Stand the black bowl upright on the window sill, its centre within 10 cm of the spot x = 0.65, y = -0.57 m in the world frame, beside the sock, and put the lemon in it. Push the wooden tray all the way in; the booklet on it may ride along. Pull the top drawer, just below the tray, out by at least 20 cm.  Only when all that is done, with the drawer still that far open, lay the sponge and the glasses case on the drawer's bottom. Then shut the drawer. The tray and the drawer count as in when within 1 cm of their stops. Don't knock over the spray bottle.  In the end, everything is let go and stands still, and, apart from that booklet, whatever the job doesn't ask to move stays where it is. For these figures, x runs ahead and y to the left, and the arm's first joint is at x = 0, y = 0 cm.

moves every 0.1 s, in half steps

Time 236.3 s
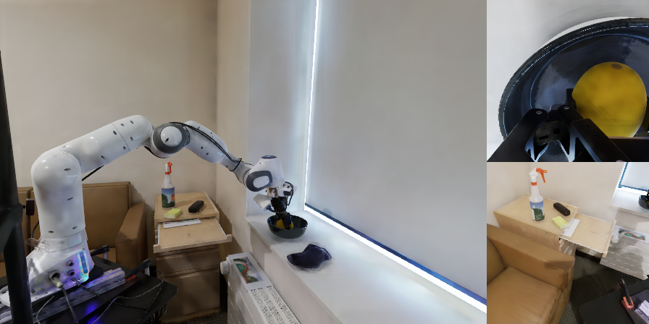C508 R551617518526596512474495596059e431515468

R519520511
R519514511
R519510511503504499490
R519508511503504499490
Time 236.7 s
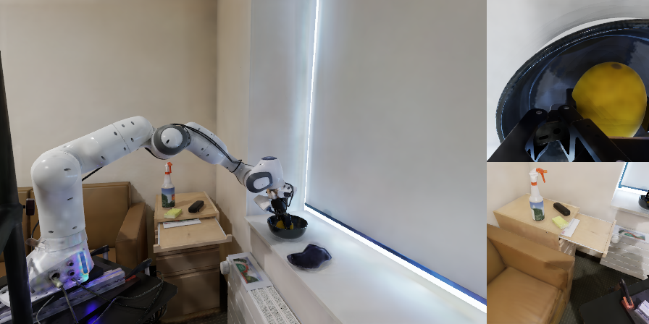C508 R552619518526596512474495596059e431517468

R517508510503506499490
R516508509
R515500511
R511498509
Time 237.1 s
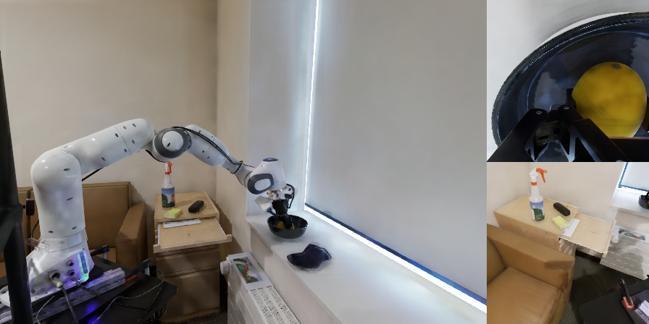C508 R553620518525596513476494597059e432519468

R508498507
R506498506
R503498502
hold
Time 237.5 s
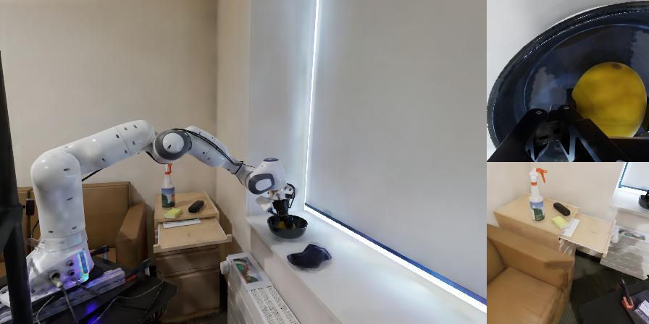C508 R554620519526596513476493597059e432521468

hold
hold
hold
hold
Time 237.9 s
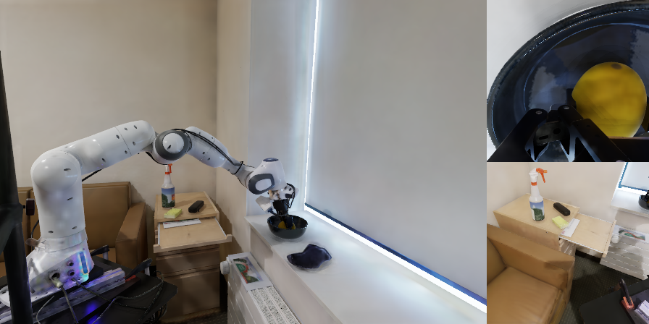C508 R554620519526596512476494597059e432521468

hold
hold
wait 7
R498498499500500500517
R498498499500500500517
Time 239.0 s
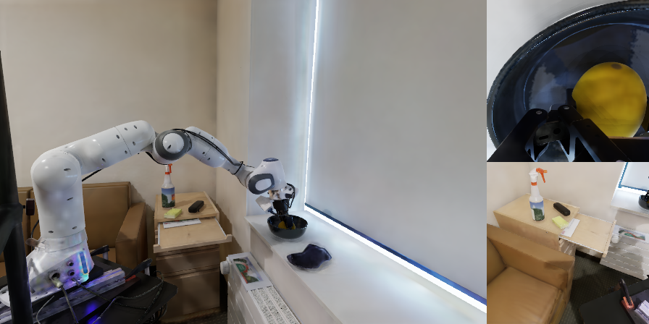C508 R554620519526596512476494597061e432521468

R498498499500500500517
R498498499500500500511
hold
hold
